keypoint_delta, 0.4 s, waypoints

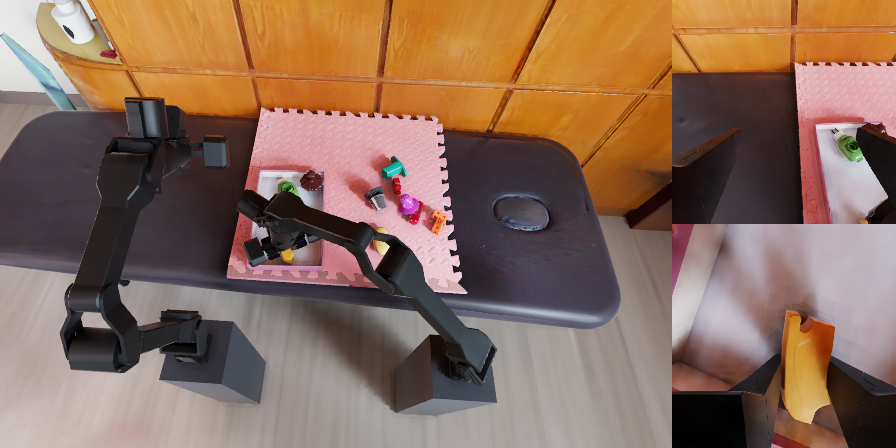R -116 893 425, -8 99 12, 90 2 44, 25. L -284 612 531, 4 62 78, 100 -1 -5, 85. Camera 926, 2 87 49, 100 -2 0

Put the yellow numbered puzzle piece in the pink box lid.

R500500500480500490520501510 L500500500
